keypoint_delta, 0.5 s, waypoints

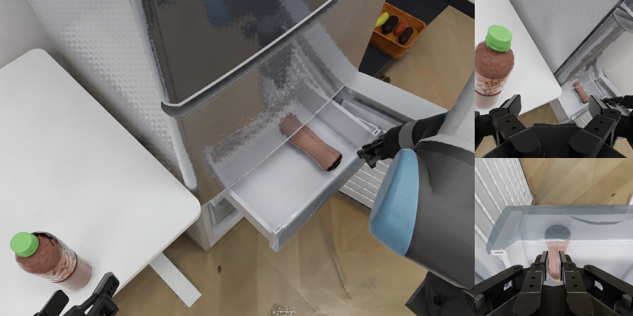R 310 857 463, -31 89 33, -72 0 -69, 15. L -196 545 91, 18 55 82, 85 -50 15, 85. Camera 757, 0 89 46, 100 0 0

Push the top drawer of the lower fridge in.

R500500500503500503497500497 L429531464477534500437428531
